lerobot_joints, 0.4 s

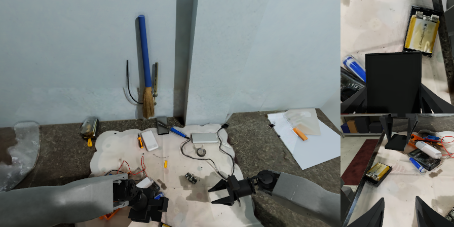R joints -29 -59 72 96 -37 18 49, 380 -109 147, -15 93 -33, 99 15 -1, 39. L joints 51 60 -97 -115 13 35 36, 339 136 107, -5 -33 -94, -99 15 0, 60. Torso joints -186. Base. Camera 159 60 850, 69 0 -72, 0 -100 0
{"right_j1.pos": -29.4, "right_j2.pos": -58.5, "right_j3.pos": 72.3, "right_j4.pos": 95.7, "right_j5.pos": -37.0, "right_j6.pos": 18.3, "right_j7.pos": 49.2, "right_grip.pos": 43, "left_j1.pos": 51.3, "left_j2.pos": 59.8, "left_j3.pos": -97.2, "left_j4.pos": -115.3, "left_j5.pos": 13.1, "left_j6.pos": 34.9, "left_j7.pos": 36.3, "left_grip.pos": 67, "t1.pos": -186.5, "forward.pos": 0.0, "left.pos": 0.0, "turn_left.pos": 0.0}

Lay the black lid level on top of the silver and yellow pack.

{"right_j1.pos": -29.4, "right_j2.pos": -58.5, "right_j3.pos": 72.3, "right_j4.pos": 95.7, "right_j5.pos": -37.0, "right_j6.pos": 18.3, "right_j7.pos": 49.2, "right_grip.pos": 44, "left_j1.pos": 47.3, "left_j2.pos": 57.9, "left_j3.pos": -95.5, "left_j4.pos": -117.2, "left_j5.pos": 2.5, "left_j6.pos": 32.8, "left_j7.pos": 43.0, "left_grip.pos": 55, "t1.pos": -186.5, "forward.pos": -0.1, "left.pos": 0.0, "turn_left.pos": 0.0}
